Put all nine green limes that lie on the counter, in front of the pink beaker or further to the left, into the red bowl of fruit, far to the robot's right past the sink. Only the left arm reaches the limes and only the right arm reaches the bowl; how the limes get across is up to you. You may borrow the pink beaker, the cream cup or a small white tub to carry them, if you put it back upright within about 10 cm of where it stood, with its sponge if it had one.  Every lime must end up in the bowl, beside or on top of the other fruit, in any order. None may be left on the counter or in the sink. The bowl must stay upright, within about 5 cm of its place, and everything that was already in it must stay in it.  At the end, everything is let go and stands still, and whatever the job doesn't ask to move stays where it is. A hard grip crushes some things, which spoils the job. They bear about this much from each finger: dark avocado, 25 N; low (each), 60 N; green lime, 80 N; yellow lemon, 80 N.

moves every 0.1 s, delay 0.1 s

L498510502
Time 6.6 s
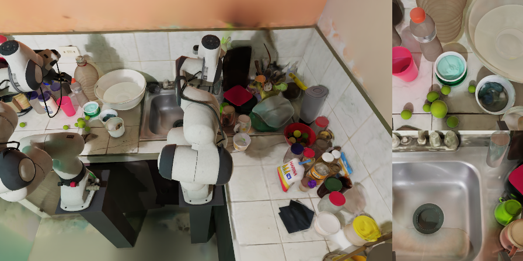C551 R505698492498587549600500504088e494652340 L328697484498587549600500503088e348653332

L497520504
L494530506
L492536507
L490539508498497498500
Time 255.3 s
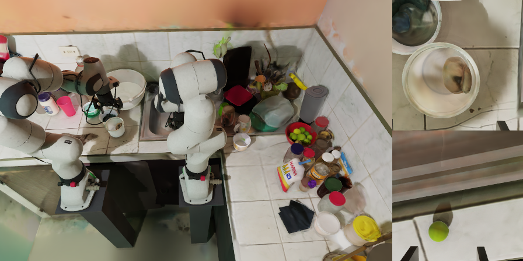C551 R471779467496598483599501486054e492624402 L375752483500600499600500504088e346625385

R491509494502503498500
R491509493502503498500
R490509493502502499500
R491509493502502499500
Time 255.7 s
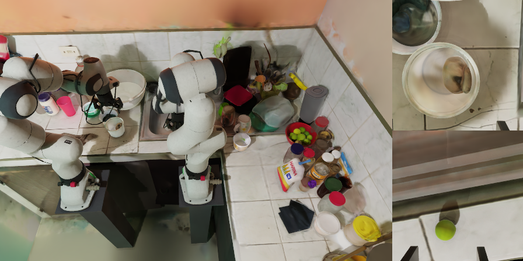C551 R469780466497599483599501486054e492624403 L375752483500600499600500504088e346625385

R493508494502503499500
R496507495501503499500
R499506495501503498500
R500506496502503498500
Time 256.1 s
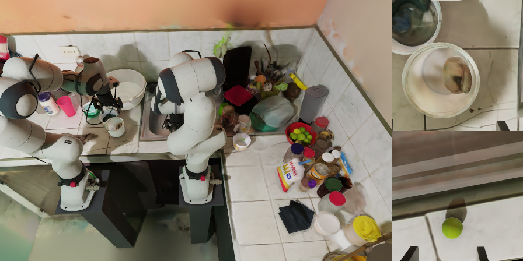C551 R467780466497598483599501486054e491624404 L375752483500600499600500504088e346625385

R500506497502503498500
R500505497502503499500
R500505496
R500504497
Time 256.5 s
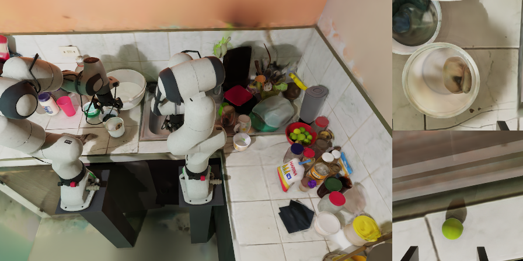C551 R467781465497599484599500484054e491624404 L375752483500600499600500504088e346625385

R500502498
hold
hold
hold
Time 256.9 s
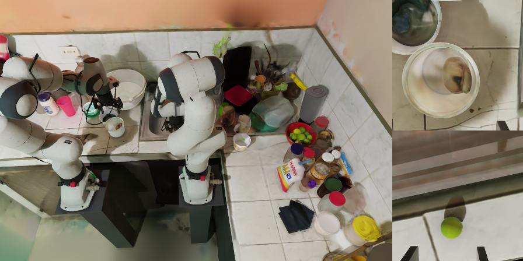C551 R467782465497599485599500483054e491624405 L375752483500600499600500504088e346625385

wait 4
R500508500
R500518500
R500527499
R501534497
R501534497
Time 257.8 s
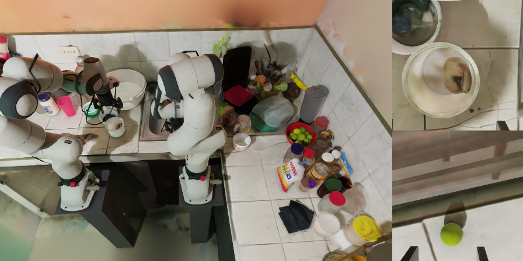C551 R467787465497599486598500482054e490625410 L375752483500600499600500504088e346625385

R500531498498497500500
R499523500498497500500
R498516502498497501500
R497508504499497501500
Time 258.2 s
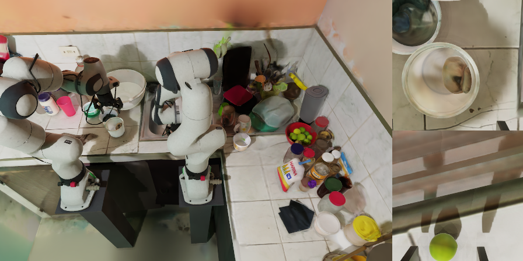C551 R468794463498599485598499481054e487627421 L375752483500600499600500504088e346625385

R497504505499497501500
R497501505
R497501505
R498501504500497501500
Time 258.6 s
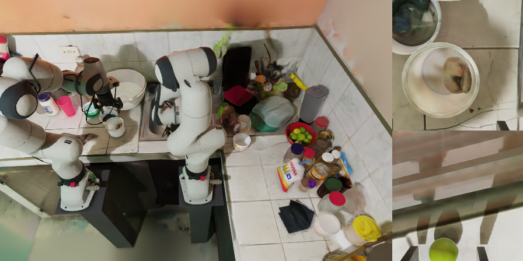C551 R468795464498599485598499481054e487627423 L375752483500600499600500504088e346625385

R498501503500497501500
R498501503499498501485
R499501502499499501485
R499501501499499500485
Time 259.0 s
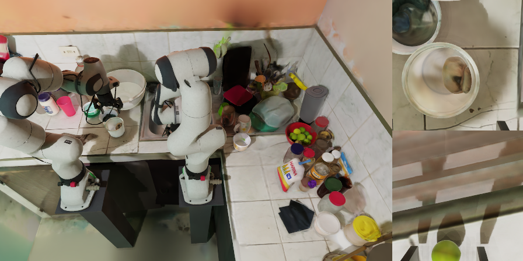C551 R467795465498599485599500483040e487628424 L375752483500600499600500504088e346625385

hold
hold
hold
hold
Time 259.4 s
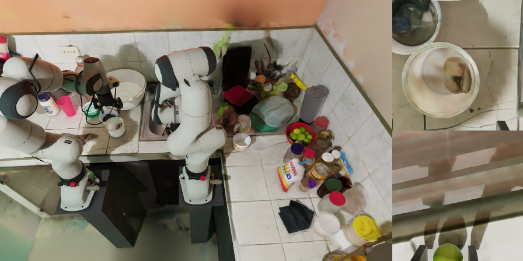C551 R467796465497599485599500484039e486628425 L375752483500600499600500504088e346625385

hold
hold
hold
hold
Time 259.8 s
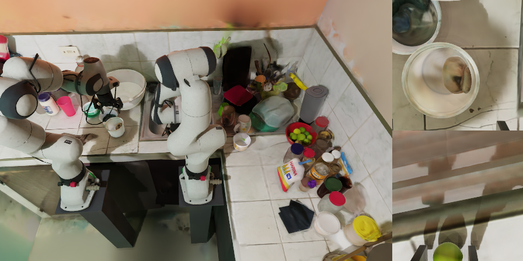C551 R467796464497599484599500484039e486628425 L375752483500600499600500504088e346625385

hold
hold
R501499500501500500461
R501499500501500500461
R501499500500500500462
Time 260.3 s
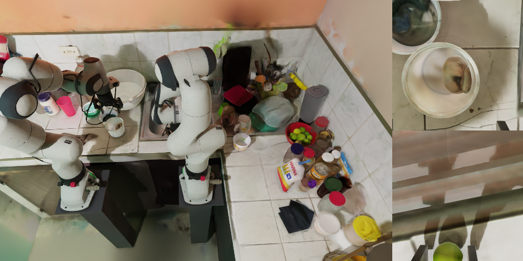C551 R467796464498599484599500484023e486628425 L375752483500600499600500504088e346625385

R501499500500500500477
R501499500500500500477
R501499500500500500477
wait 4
R503488501
R506477502
R522463509
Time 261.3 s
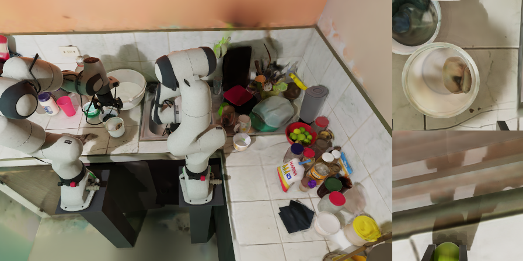C551 R467795464498598483599499485023e488627421 L375752483500600499600500504088e346625385

R536452516
R551446520503502500490
R558445520503502501490
R561447516503501501490
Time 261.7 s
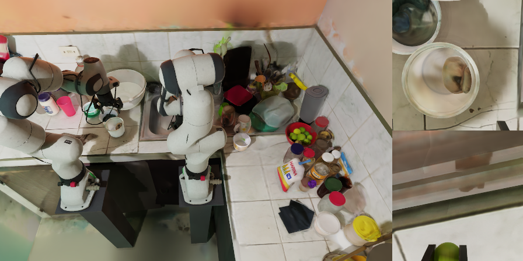C551 R480782469498598482599499484023e493625408 L375752483500600499600500504088e346625385

R561449514
R559452512502502500490
R557454511502504500490
R549461509502507500490
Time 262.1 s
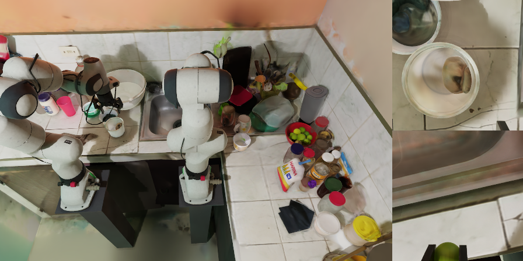C551 R500768472498598483598499481023e496625392 L375752483500600499600500504088e346625385

R543468508502508499490
R538474506501509499490
R535478506501510499490
R536481505501511499490
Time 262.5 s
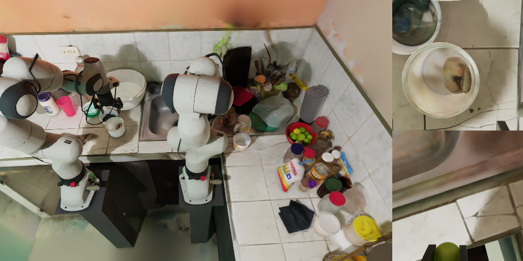C551 R513759473498599483596497471023e495625386 L375752483500600499600500504088e346625385

R537482505501513498490
R538484504501514498490
R538485504500516497490
R539488504500517497490
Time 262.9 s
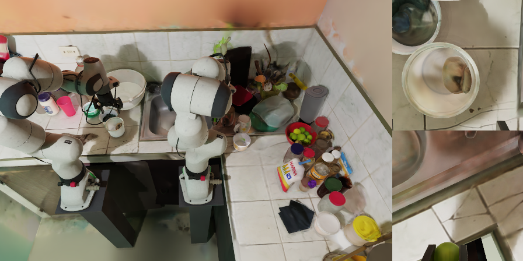C551 R525755473497599484591496459023e494626386 L375752483500600499600500504088e346625385

R539490504500518497490
R540494504500518497490
R541497504499519497490
R542501504498519496490
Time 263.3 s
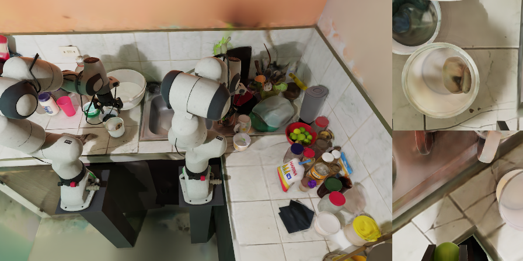C551 R538751471497599486582494443023e494626386 L375752484500600499600500504088e346625385

R543504505498519496490
R544507505498519496490
R545508506499520495490
R546509507500520494490
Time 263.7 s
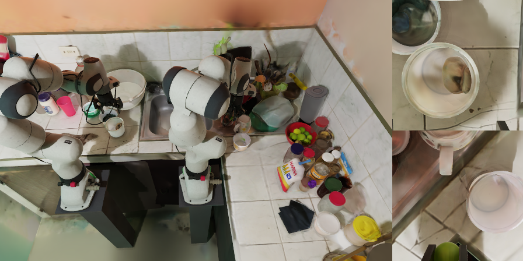C551 R550751469498599486569491429023e495625389 L375752484500600499600500504088e346625385

R546509508501520493490
R546510508502519493490
R547509508502519492490
R547509507502519492490
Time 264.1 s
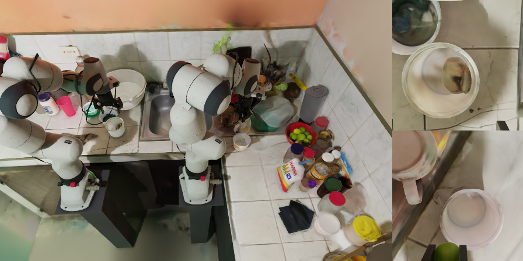C551 R563751467502599487553488416023e497624393 L375752484500600499600500504088e346625385

R547509507503519492490
R547510507503519492490
R548510507503519492490
R548510507504518492490
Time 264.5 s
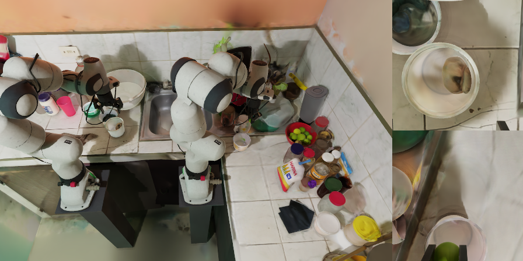C551 R575751466508599489535487407023e499624397 L375752484500600499600500504088e346625385

R548510507504518492490
R549510507504517492490
R549510507504517493490
R549510507504516493490
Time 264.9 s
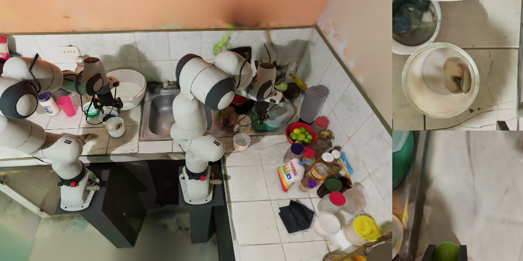C551 R588751464513599492517490402023e502624400 L375752484500600499600500504088e346625385

R550511507504515493490
R550511508504514493490
R550511508504514493490
R550511508504513493490
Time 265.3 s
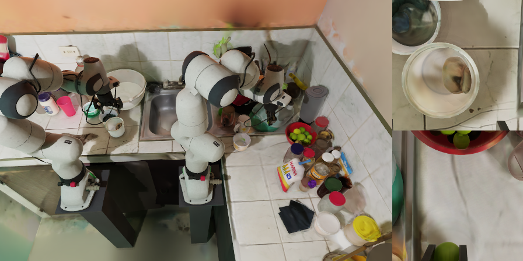C551 R601752462518598494502493400023e507625405 L375752484500600499600500504088e346625385

R550511508504512494490
R551512509504511494490
R550512510504510495490
R538512512503507497490
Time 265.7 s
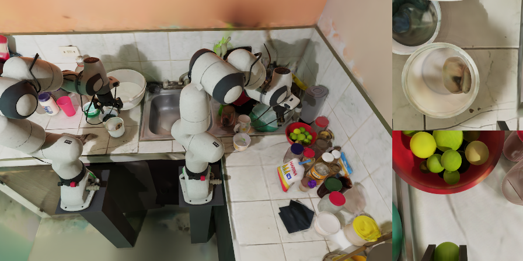C551 R614752461524597495492497400023e512626409 L375752484500600499600500504088e346625385

R534512514503505498490
R531512515503503499490
R530512516503502499490
R525512515503501499490
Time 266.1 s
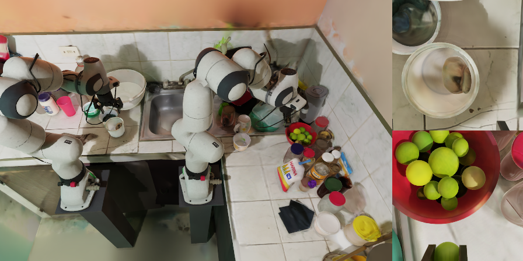C551 R622752460525597494487497401023e516627413 L375752484500600499600500504088e346625385

R523512515
R520512515
R518511514
R518511514
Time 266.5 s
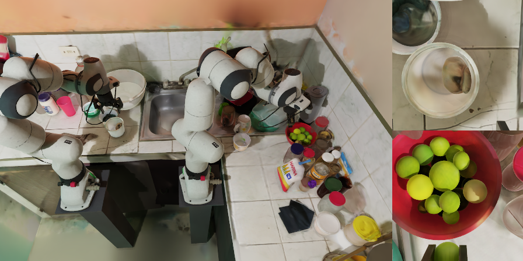C551 R626752460526596494487498401023e518628416 L375752484500600499600500504088e346625385

R517511514
R517511514
R517512515
R513512515
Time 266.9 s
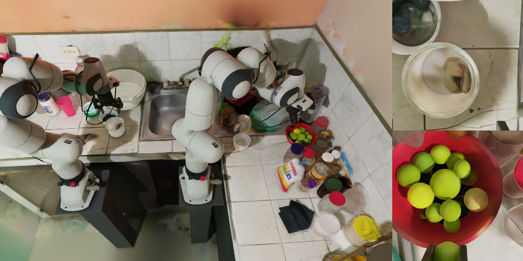C551 R630752460526596494487498401023e520629417 L375752484500600499600500504088e346625385

R510512515
R508512515
R506511514
R506511514
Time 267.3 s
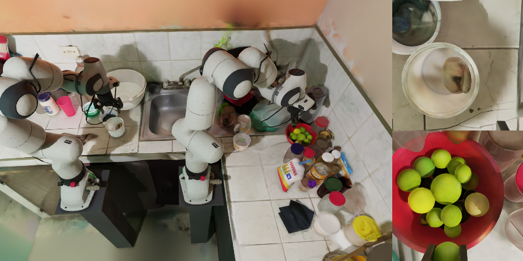C551 R631753460526596494487498401023e521630418 L375752484500600499600500504088e346625385

R505510513
R504508511
R501505508
R500501504
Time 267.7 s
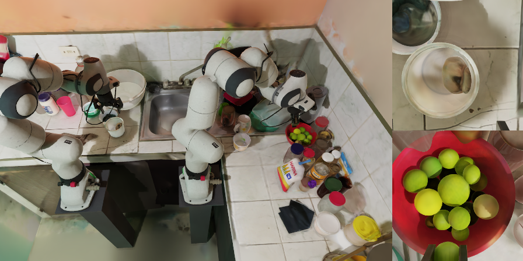C551 R632756463526597496487499401023e523631420 L375752484500600499600500504088e346625385

R499498501
R498496499
R498497499
R497497499
R497497499
R497497499
R497497498
R497497498
R497497499
R497498498
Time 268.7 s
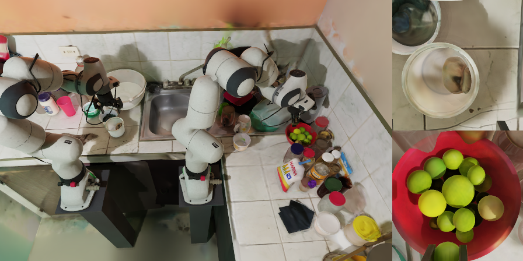C551 R633756464526596496487500401023e524631421 L375752484500600499600500504088e346625385

R497499498
R496500498
R496501498
R496501498
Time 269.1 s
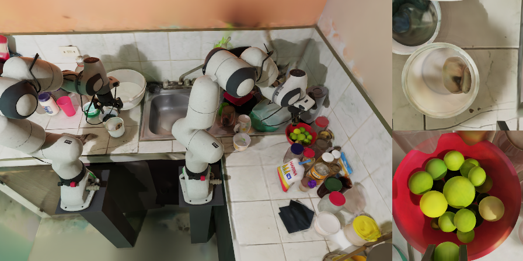C551 R633755464526596497487500401023e523631421 L375752484500600499600500504088e346625385

R497501498
R499500499
hold
hold
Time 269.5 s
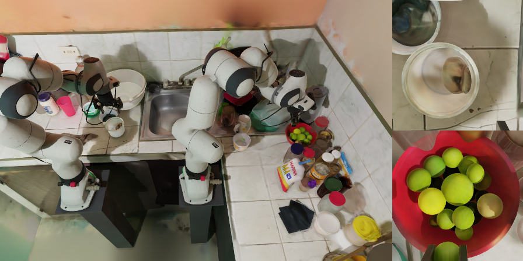C551 R632755464526597497487500401023e523631421 L375752484500600499600500504088e346625385

hold
R510503500
R520506500499500498490
R530509500499500497490
R540512502499501496490
R547516504499501495490
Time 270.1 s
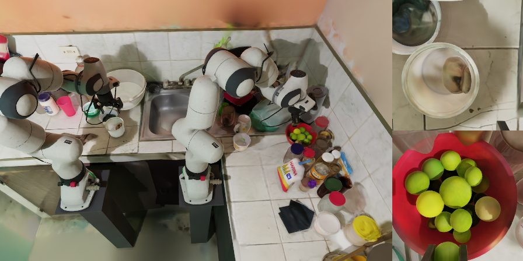C551 R634755463527596497488500401023e524632421 L375752484500600499600500504088e346625385

R551520505499500494490
R552523506499500494490
R552524506499500495490
R551525507498500495490
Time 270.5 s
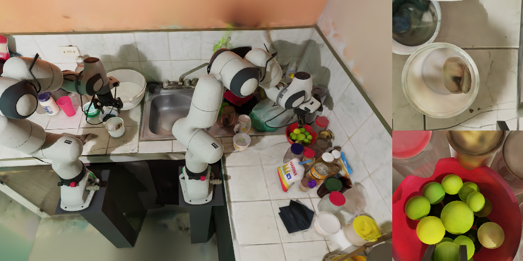C551 R644757462530595496487500401023e530635425 L375752484500600499600500504088e346625385

R550525507499500495490
R547529508499500494490
R544533508499500494490
R536538508499500495490
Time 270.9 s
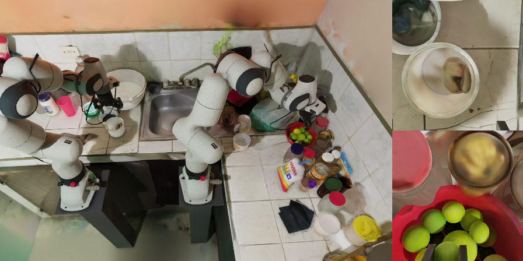C551 R654762462534594495487499401023e536640430 L375752484500600499600500504088e346625385

R529543508500500495490
R523541508500500496490
R518539508500500497490
R516531508
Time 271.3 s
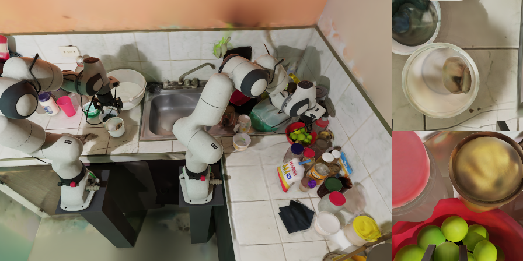C551 R658771462537593494488498401023e541645434 L375752484500600499600500504088e346625385

R515525508
R514519508
R513516508
R512515508502501498515
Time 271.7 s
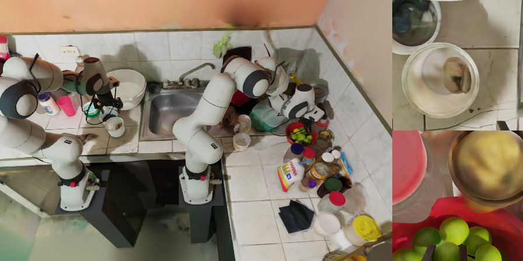C551 R658774462537593494488498401023e542648435 L375752484500600499600500504088e346625385

R512514507502501498515
R512514507502501498515
R511514507501501498509
R511514507
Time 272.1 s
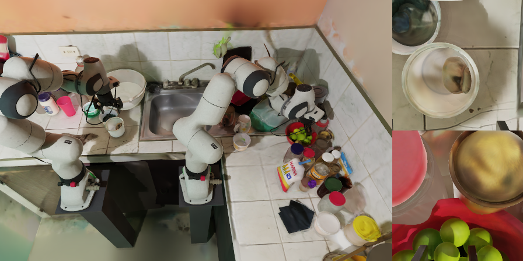C551 R659774462538592494488499401038e543649436 L375752484500600499600500504088e346625385

R510514506
R508511504
R505506502
R502501501
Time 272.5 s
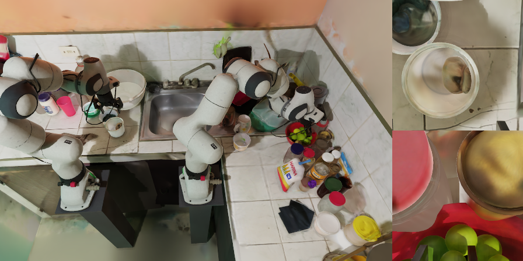C551 R661778464539592494488499401038e545651437 L375752484500600499600500504088e346625385

R500497500
R498498500
R497488499
R497478499
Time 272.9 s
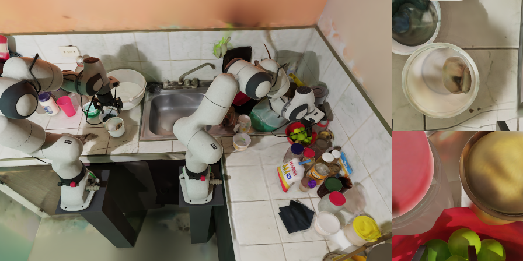C551 R662778464539592495487500401038e545651437 L375752484500600499600500504088e346625385

R488465499
R477454497
R465455495499500503500
R455460493499500505500
